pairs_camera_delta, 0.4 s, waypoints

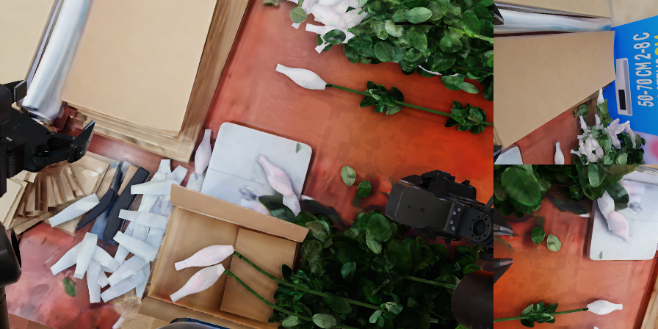R 255 45 880, -31 -18 93, 27 -96 -10, 24. L -257 -88 791, 42 -58 70, 86 50 -10, 107. Camera 1002, 0 -20 -98

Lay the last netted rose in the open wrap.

R: position x=+67 y=-125 z=+82 rotation rx=+2.2 ry=+3.4 rz=-0.6
